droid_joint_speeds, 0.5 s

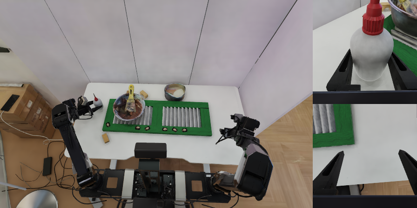R joints -23 83 -36 11 10 -14, 258 -411 185, 57 -6 -82, -10 -100 0, 97. L joints 28 151 -77 -27 -72 44, 490 407 69, 62 -75 -24, -77 -64 2, 55. Camera -117 -37 1054, 53 3 -85, 3 -100 -2

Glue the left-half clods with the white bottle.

[0.00, 0.00, 0.00, 0.00, 0.00, 0.00, 0.00, -0.01, 0.19, 0.00, -0.43, -0.04, -0.24, 0.85]
